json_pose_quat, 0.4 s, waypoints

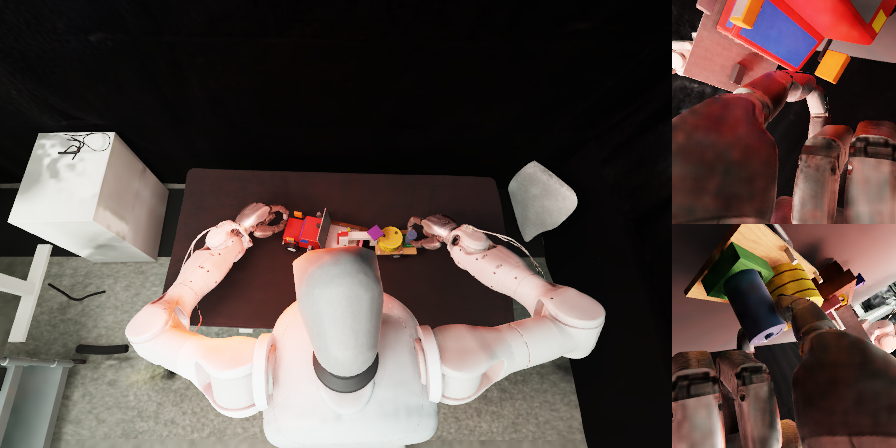R 404 -252 107, 3 49 -87, -100 4 0, 31, tips -53 -73 197, -51 -114 199, -28 -77 96, -8 -81 90, 9 -89 81. L 475 161 128, 8 -78 -62, 99 -3 17, 0, tips -44 90 187, -45 96 188, -29 79 95, -10 81 92, 9 88 82. Camera -14 21 1248, 38 -2 -92, -5 -100 0
{"right": {"position": [0.404, -0.252, 0.107], "rotation": [0.187, -0.669, 0.698, 0.176], "gripper": 0.031, "thumb": [-0.053, -0.073, 0.197], "index": [-0.051, -0.114, 0.199], "middle": [-0.028, -0.077, 0.096], "ring": [-0.008, -0.081, 0.090], "little": [0.009, -0.089, 0.081]}, "left": {"position": [0.475, 0.161, 0.128], "rotation": [0.354, 0.671, 0.599, -0.256], "gripper": 0.000, "thumb": [-0.044, 0.090, 0.187], "index": [-0.045, 0.096, 0.188], "middle": [-0.029, 0.079, 0.095], "ring": [-0.010, 0.081, 0.092], "little": [0.009, 0.088, 0.082]}}

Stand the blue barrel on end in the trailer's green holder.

{"right": {"position": [0.403, -0.253, 0.102], "rotation": [0.184, -0.668, 0.699, 0.176], "gripper": 0.020}}
